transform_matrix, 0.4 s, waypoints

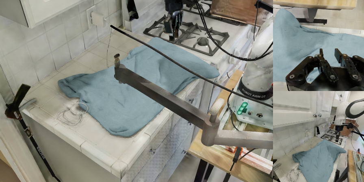R 357 26 269, -16 11 -98, -2 99 12, 37. Camera -23 908 864, 39 -61 -69, -84 -54 0
matrix: -0.987 -0.022 -0.162 0.357 -0.041 0.993 0.114 0.026 0.158 0.119 -0.980 0.269; gripper: 0.037

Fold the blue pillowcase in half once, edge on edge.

matrix: -0.982 0.175 0.072 0.332 0.176 0.984 0.014 -0.123 -0.068 0.026 -0.997 0.183; gripper: 0.036
